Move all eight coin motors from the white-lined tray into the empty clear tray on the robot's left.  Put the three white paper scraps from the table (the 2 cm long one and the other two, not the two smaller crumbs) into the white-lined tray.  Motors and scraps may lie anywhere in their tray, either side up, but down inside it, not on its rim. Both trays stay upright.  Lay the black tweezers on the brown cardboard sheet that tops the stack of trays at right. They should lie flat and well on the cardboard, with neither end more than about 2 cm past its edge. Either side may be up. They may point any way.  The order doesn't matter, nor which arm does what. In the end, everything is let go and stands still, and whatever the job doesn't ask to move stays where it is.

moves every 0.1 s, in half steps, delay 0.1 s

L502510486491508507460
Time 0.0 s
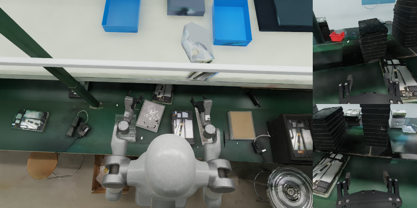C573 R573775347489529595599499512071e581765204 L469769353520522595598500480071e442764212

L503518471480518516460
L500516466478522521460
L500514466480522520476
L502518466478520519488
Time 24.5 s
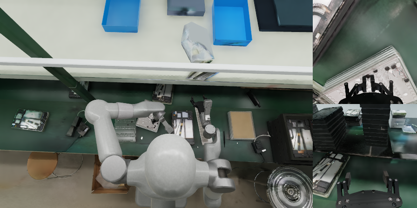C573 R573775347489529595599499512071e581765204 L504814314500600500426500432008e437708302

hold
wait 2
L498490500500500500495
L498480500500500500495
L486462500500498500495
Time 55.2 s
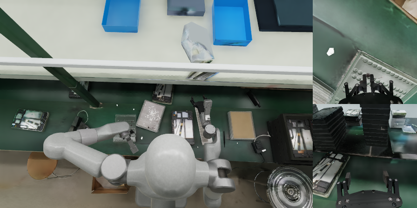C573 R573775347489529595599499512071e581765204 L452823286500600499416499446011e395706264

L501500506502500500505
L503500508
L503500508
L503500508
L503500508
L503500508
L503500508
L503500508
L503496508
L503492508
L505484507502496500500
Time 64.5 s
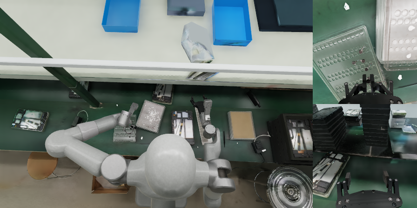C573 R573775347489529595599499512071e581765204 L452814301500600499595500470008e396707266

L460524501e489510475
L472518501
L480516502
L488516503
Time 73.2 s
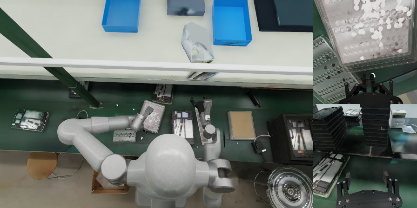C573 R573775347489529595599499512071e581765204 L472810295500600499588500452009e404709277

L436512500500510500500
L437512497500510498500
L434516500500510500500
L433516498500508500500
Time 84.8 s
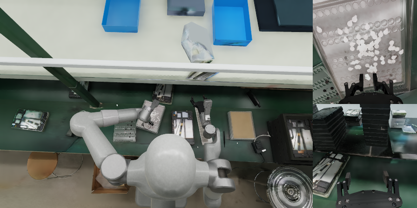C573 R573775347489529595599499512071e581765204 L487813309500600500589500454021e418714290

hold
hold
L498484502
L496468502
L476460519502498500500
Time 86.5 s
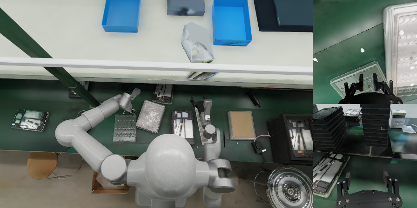C573 R573775347489529595599499512071e581765204 L452810331500600500592500462021e405708279

L438514538500494500500
L438514538
L438514536500494500500e505486509
L440514535e510484515
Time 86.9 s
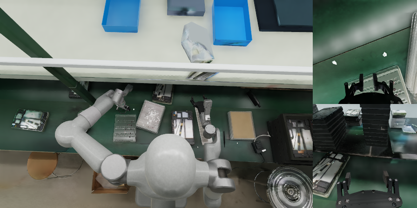C573 R573775347489529595599499512071e581765204 L442813337501600499594498465021e405708279

L440510537500496504500
L462504523
L472506517
L472508517500498500500
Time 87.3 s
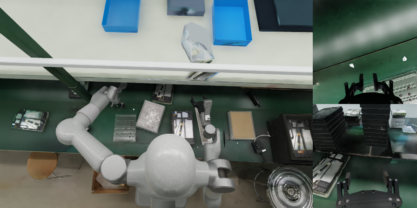C573 R573775347489529595599499512071e581765204 L433815343500600500594500466021e407707281

L472506515e512486515
L477506511e512484515
L480502515500498502500
L487502510
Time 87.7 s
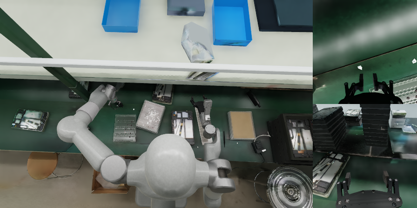C573 R573775347489529595599499512071e581765204 L428816346500600500595500468021e409706284

L491504507
L491508505500498500500
L489510505e512492513
L490510503500498500500e512490513
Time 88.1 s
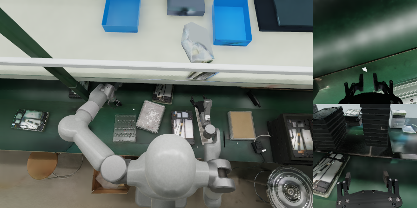C573 R573775347489529595599499512071e581765204 L426818346500600500595500469021e410705285

L489504505
L496500504
hold
hold
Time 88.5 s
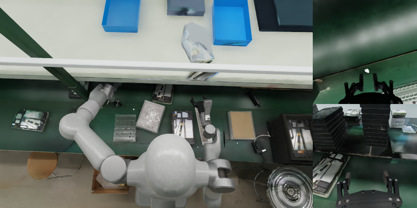C573 R573775347489529595599499512071e581765204 L425818347500600500595500470021e411705286

hold
L498506500
L496512500500498500500
L496510496
L500510496
L500514498
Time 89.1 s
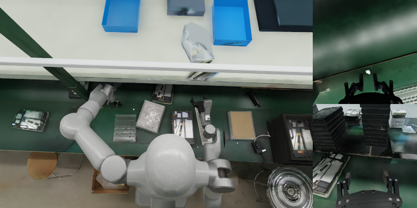C573 R573775347489529595599499512071e581765204 L425820347500600500596500470021e412706286

L500512498
L500510498e509496509
L500512500e511496509
L498508502
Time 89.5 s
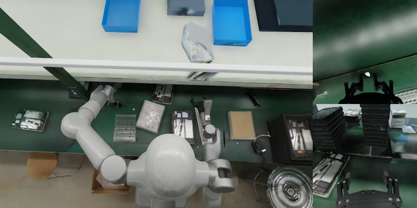C573 R573775347489529595599499512071e581765204 L425822347500600500596500470021e412706287

L500508500
L500510498
L500508498
L500508498
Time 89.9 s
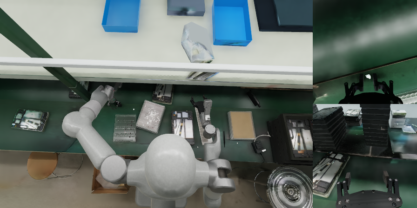C573 R573775347489529595599499512071e581765204 L425824347500600500596500471021e413707288

L500508498
L500500500
L500500500
hold
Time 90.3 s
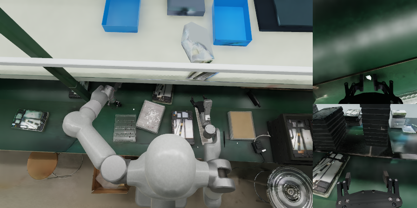C573 R573775347489529595599499512071e581765204 L425824347500600500596500471021e414707288

hold
L500502498500500500494
L500504498500500500494
L500504498500500500490
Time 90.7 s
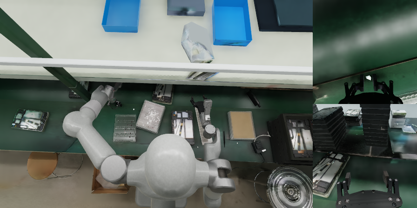C573 R573775347489529595599499512071e581765204 L425824347500600500596500470016e414707288

L500504500500500500491
L500502500500500500493
hold
hold
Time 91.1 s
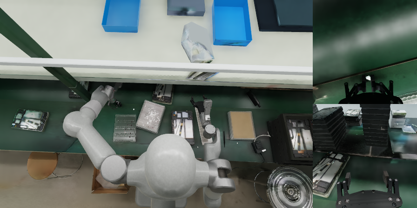C573 R573775347489529595599499512071e581765204 L425824347500600500596500471010e414707288

hold
L500502500500500500504
hold
L500490500
L502478498
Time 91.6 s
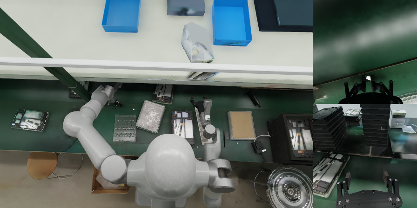C573 R573775347489529595599499512071e581765204 L425824347500600500596500470010e413706288

L519460494500504500500
L539448491
L559456487502506498500
L567470484502506498500
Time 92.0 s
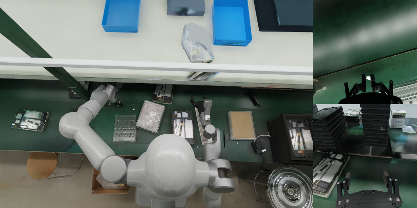C573 R573775347489529595599499512071e581765204 L432816344499600500595501468010e411702286

L570476480
L547484488
L545484487500504498500
L558482483500504500500e511482511
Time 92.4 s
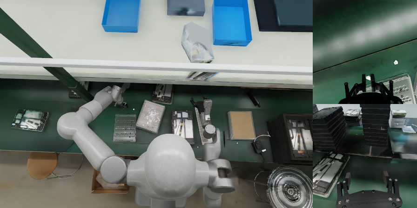C573 R573775347489529595599499512071e581765204 L443813341500600500594500466010e411700287

L572478481500506498500e516480514
L545486489
L545486489
L558484483500504500500
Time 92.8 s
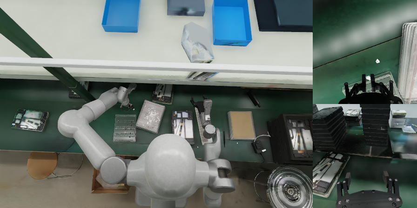C573 R573775347489529595599499512071e581765204 L454810338500600500593500464010e414698289

L574480479500508500500
L547484488
L547488488
L559490485502502500500
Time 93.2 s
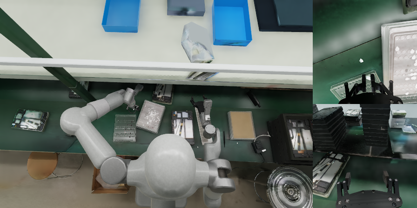C573 R573775347489529595599499512071e581765204 L465808334499600500593501462010e417697292

L576488479500506498500
L549490486
L545496489502504500500e511516509
L551500486502504500500e515522510
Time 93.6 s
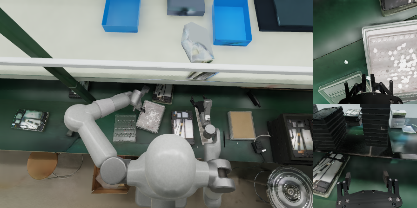C573 R573775347489529595599499512071e581765204 L475807331499600501592501460010e421698294

L560502479498506496500
L543500485
L527510491
L519516494500504500500e506528503
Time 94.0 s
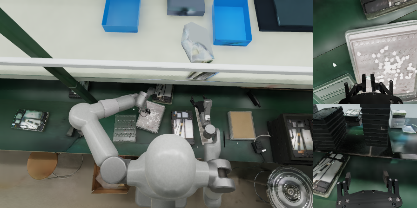C573 R573775347489529595599499512071e581765204 L482808329500600500591500458010e424701296

L516518496e504532500
L513514494
L512512497
L508506501
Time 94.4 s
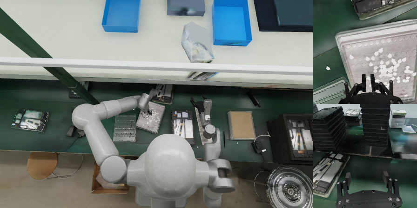C573 R573775347489529595599499512071e581765204 L485811328500600500590500457010e425705296

L504508502500504500500
L500512502e495524495
L502512498500504500500e495526493
L502506498500502498514
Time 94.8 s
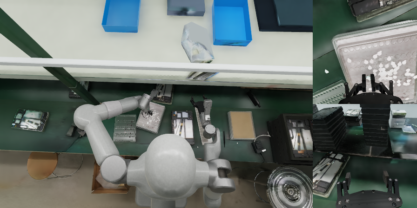C573 R573775347489529595599499512071e581765204 L485814328500600500589500455010e425707296

L500498500500500500511
L500496500500500500507
hold
hold
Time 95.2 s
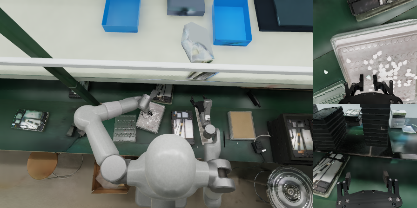C573 R573775347489529595599499512071e581765204 L485814328500600500589500454020e425708296

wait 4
L498484502500486500500
L498470502500474500500
L474464515500470500500
L450464522500470500500e451524463
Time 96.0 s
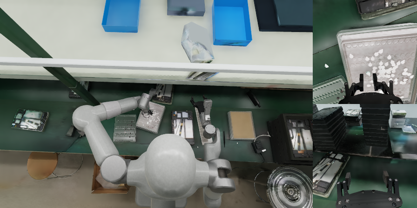C573 R573775347489529595599499512071e581765204 L484809328500600499595499468020e422708294

L462480519502480500500e462534468
L467498510500482496500
L448502516498480500500
L436502524498478502500
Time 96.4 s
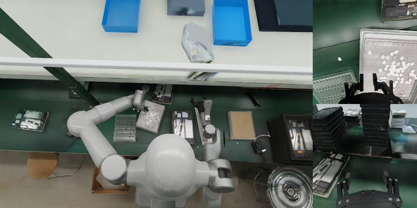C573 R573775347489529595599499512071e581765204 L472805334499600500599501484020e415711288

L442514519498478498500e477510479
L442520521500478498500e482496486
L438518523500478502500
L463512512500486502500
